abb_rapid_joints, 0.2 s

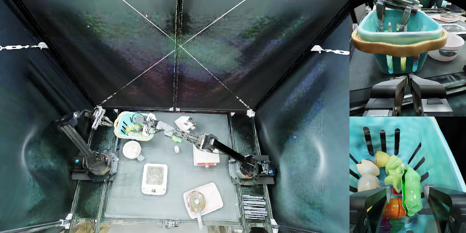R joints -21 63 -64 -7 43 -5, 276 231 86, 34 66 -67, 94 -28 19, 46. L joints 117 26 27 -45 96 150, 272 438 77, -24 -91 -33, -97 25 3, 0. Camera -208 12 1220, 44 -1 -90, 2 -100 2
T_ROB_R: MoveAbsJ [-20.8,62.9,-63.8,-6.5,42.7,-4.9], vmax, fine, tool0;
T_ROB_R: g_MoveTo 46.2;
T_ROB_L: MoveAbsJ [117.1,26.2,26.8,-44.9,95.7,150.5], vmax, fine, tool0;
T_ROB_L: g_MoveTo 0.0;

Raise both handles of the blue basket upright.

T_ROB_R: MoveAbsJ [-20.7,62.0,-63.2,-6.3,42.1,-4.9], vmax, fine, tool0;
T_ROB_R: g_MoveTo 46.9;
